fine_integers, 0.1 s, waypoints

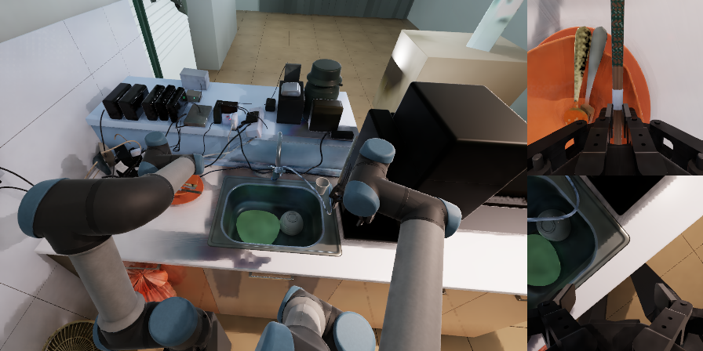R 329 -253 305, 0 -2 -100, -66 -75 1, 85. L 546 453 102, 0 -1 -100, -99 10 0, 10. Camera -122 6 973, 67 3 -74, 8 -100 2
32924,-25319,30532,29284,-10972,161,8494,54611,45258,10223,21056,-23293,95,1000

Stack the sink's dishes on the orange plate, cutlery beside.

32916,-25315,30517,29284,-10973,155,8494,54605,45261,11082,21043,-23307,91,0
